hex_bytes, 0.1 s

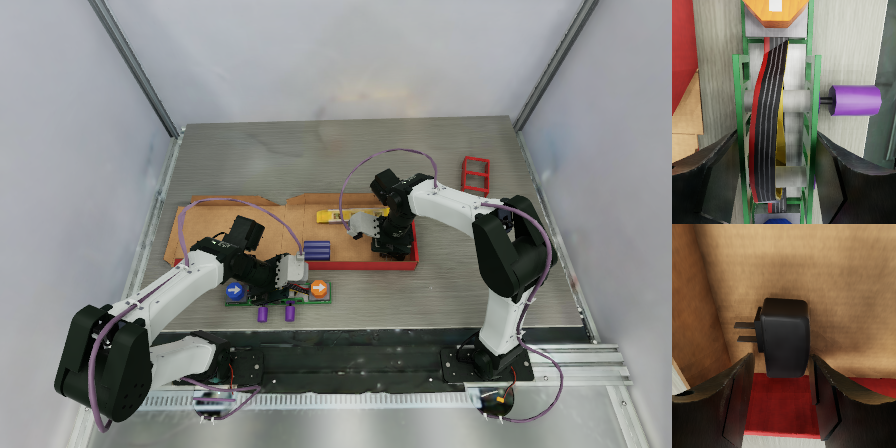R 150 828 402, -17 98 -5, 1 5 100, 43. L -151 811 284, 56 83 0, 2 -2 -100, 54. Camera 853, -1 87 50, 100 2 0

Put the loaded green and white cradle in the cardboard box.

8057FA7D88008008008CD8597F9788807808806DCF
